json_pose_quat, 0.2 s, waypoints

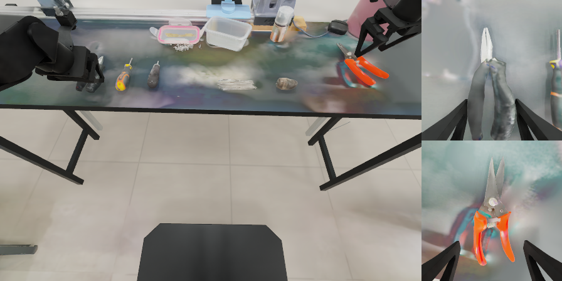R 674 -398 57, 8 3 -100, 35 -94 0, 77. L 589 333 19, 43 -2 -90, -6 -100 0, 57. Base. Camera 219 24 363, 49 -1 -87, 1 -100 2
{"right": {"position": [0.674, -0.398, 0.057], "rotation": [0.008, -0.983, -0.178, -0.041], "gripper": 0.077}, "left": {"position": [0.589, 0.333, 0.019], "rotation": [0.006, 0.975, -0.029, 0.218], "gripper": 0.057}, "base": [0.000, 0.000, 0.000]}

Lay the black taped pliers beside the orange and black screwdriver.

{"right": {"position": [0.674, -0.398, 0.058], "rotation": [0.008, -0.983, -0.178, -0.042], "gripper": 0.078}, "left": {"rotation": [0.006, 0.975, -0.028, 0.219], "gripper": 0.017}}
